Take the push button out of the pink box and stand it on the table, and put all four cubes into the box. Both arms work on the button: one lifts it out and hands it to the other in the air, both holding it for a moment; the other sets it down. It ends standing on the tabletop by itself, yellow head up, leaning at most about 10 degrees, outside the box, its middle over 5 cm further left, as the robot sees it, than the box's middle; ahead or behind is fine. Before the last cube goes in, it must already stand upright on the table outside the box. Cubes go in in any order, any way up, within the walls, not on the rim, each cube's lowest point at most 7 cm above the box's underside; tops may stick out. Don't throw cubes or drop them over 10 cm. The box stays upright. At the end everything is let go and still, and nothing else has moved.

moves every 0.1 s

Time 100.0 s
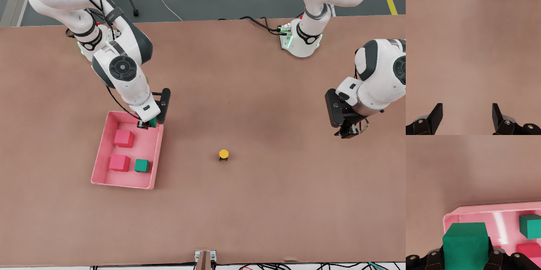C571 R441720344496600501487500401051e373604428 L617713337500600500495500600070e620598447

R481506480499498496490
R484514481499498496490
R487523481499498496490
R486531479500497496490
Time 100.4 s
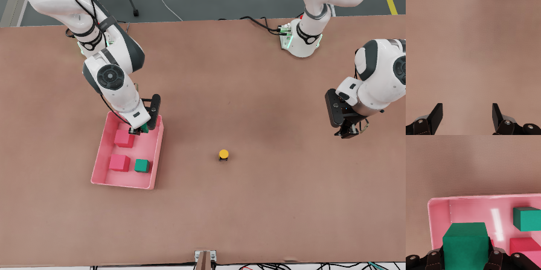C571 R433724340497600500490500401051e371604426 L617713337500600500495500600070e620598447

R491527481500497496490
R495534482500498496490
R499539483499499497490
R500543484
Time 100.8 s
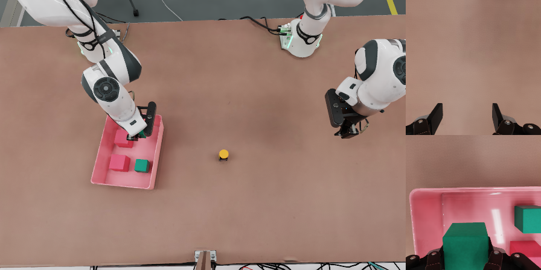C571 R429734338498600502492502400051e371607421 L617713337500600500495500600070e620598447

R502545486
R504543487
R506537488
R507526489498501498490
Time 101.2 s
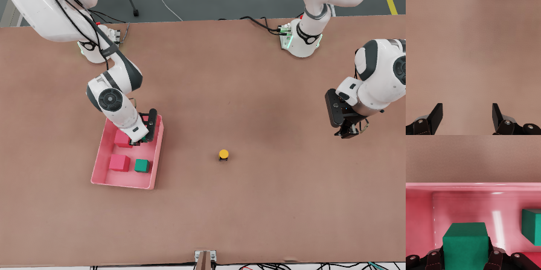C571 R428746337499600502493502400051e372611415 L617713337500600500495500600070e620598447

R507521489498502499490
R507517489497502499490
R507515489497502499490
R508514490497502499490
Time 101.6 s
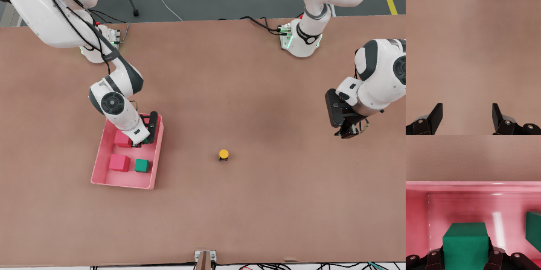C571 R428750337499600502494502400051e372613412 L617713337500600500495500600070e620598447

R507514490498502499490
R507514490498502499490
R507514490498502499490
R507514489497503499490
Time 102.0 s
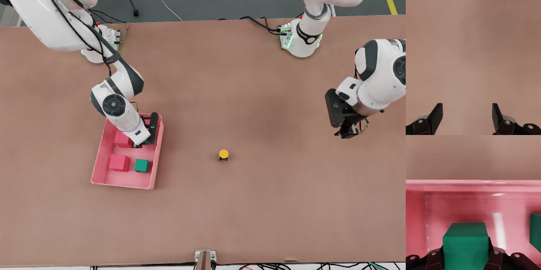C571 R428754337499600503494503400051e373614410 L617713337500600500495500600070e620598447

R507511489497503499490
R507508490497502500490
R507505490498502500490
R508504490498502499490
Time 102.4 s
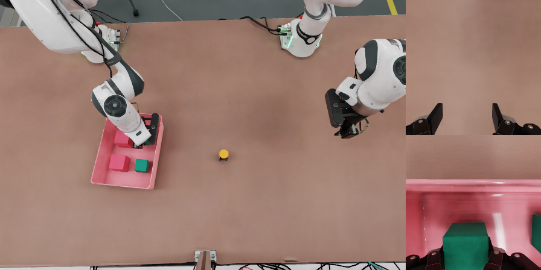C571 R428755337499600502494502400051e373615410 L617713337500600500495500600070e620598447

R507503490498502499490
R507503489498502499523
R507503489498502499523
R507503489498502499523
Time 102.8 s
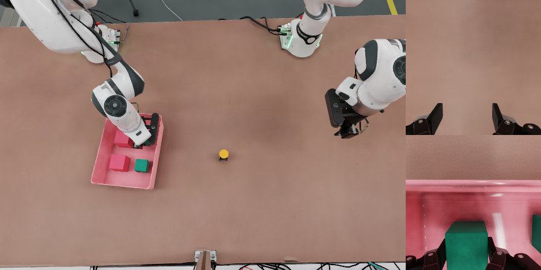C571 R428755337499600502494502400063e373615410 L617713337500600500495500600070e620598447

R507503489498502499517
R507503489498502499500
R506504491498502499500
R505504493
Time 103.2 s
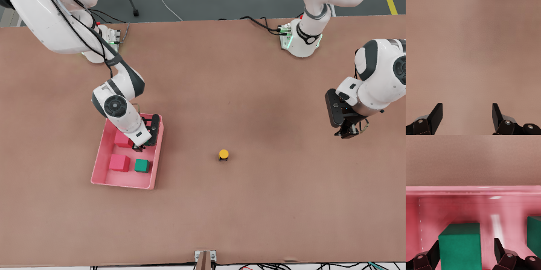C571 R429755335500600501492501400073e373616409 L617713337500600500495500600070e620598447

R503504496
R502502497
R501501498
R501501498
R501501498
R501501498
R501501498
R501501498
R501501498
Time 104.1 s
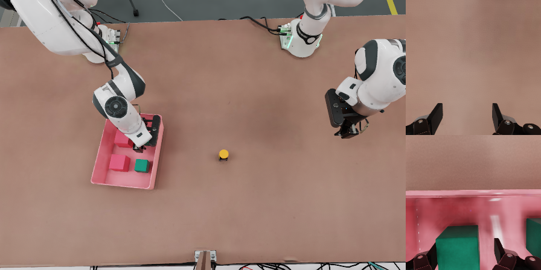C571 R430756335500600500492500400073e374616409 L617713337500600500495500600070e620598447

hold
hold
hold
hold
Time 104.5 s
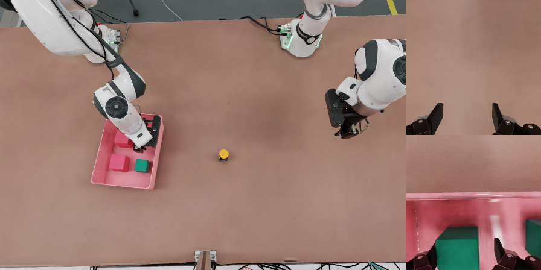C571 R430756334500600500492500400073e374616408 L617713337500600500495500600070e620598447

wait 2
R500488501
R500477501
R499458501
R498441504
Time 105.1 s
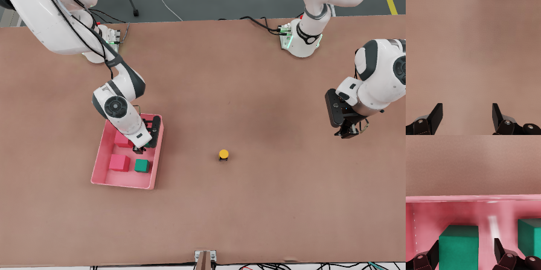C571 R430752332500600499492499400073e374615410 L617713337500600500495500600070e620598447

R498428508
R498422512
R497423514
R496426514503499499500
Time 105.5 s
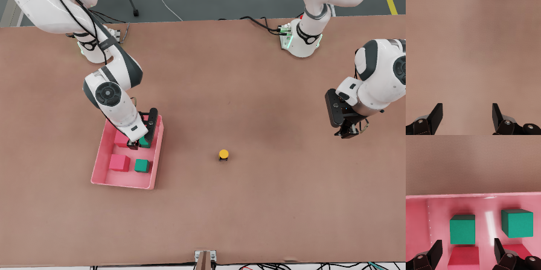C571 R431731331499600497490497401073e372608419 L617713337500600500495500600070e620598447

R496436514503499498500
R497445513504498498500
R498464513504498498500
R499480512504498498500
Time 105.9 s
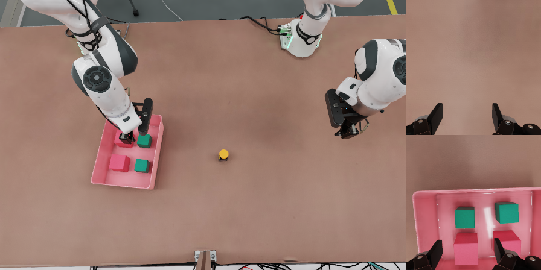C571 R430716331498600496490496401073e370604426 L617713337500600500495500600070e620598447

R501492512504498497500
R501497512504498497500
R501497512504498497500
R501497512504498497500
R501497512504498497500
R501497512504498497500
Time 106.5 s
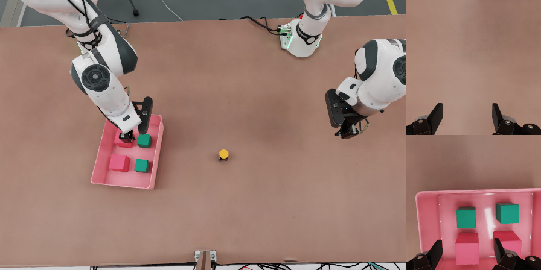C571 R430715332499600498491498400073e370604427 L617713337500600500495500600070e620598447

R499497510503499498500
R498497507
R498497505
R498498505
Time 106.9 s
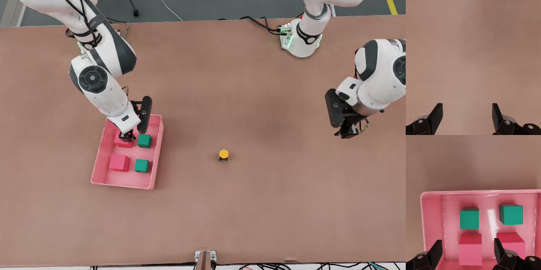C571 R430715333500600500491500400073e369604427 L617713337500600500495500600070e620598447

R499498505
R498498505
R498498504
R498498504
R498497504
R498497504
R498497504
R498497504
R498497504
R498498504
R498499503
R499500502
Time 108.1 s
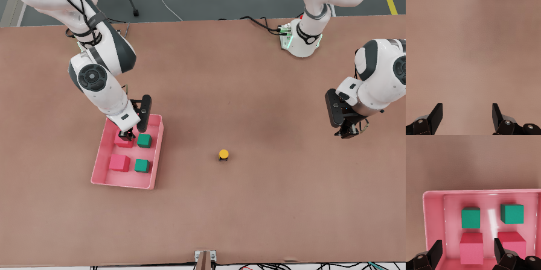C571 R430714334500600500491500400073e369603428 L617713337500600500495500600070e620598447

hold
hold
hold
hold
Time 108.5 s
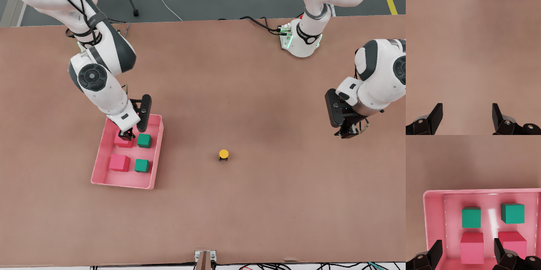C571 R430714334500600500491500400073e369603428 L617713337500600500495500600070e620598447

hold
hold
hold
hold
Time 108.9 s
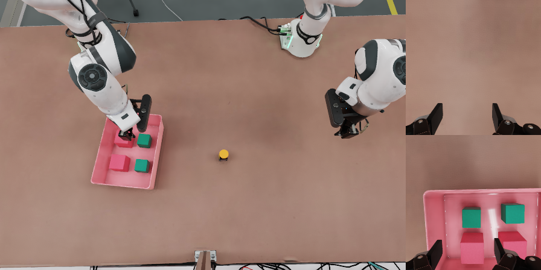C571 R430714334500600500491500400073e369603428 L617713337500600500495500600070e620598447

hold
hold
hold
hold
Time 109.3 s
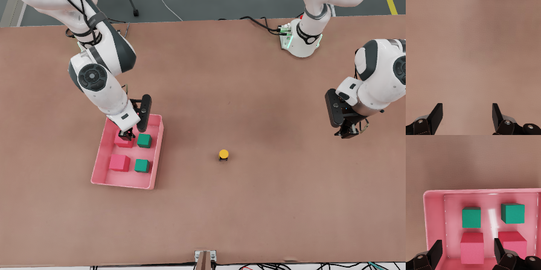C571 R430714334500600500491500400073e369603428 L617713337500600500495500600070e620598447

done
